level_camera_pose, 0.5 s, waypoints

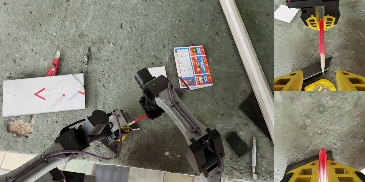R 51 959 243, -9 99 -12, 49 -6 -87, 8. L -53 912 189, 65 66 38, 50 1 -87, 42. Camera 1053, 0 94 33, 100 0 0
R513740311491599488549494413008 L487728297565566538550501413042

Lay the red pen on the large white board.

R511736311488599492549499413000
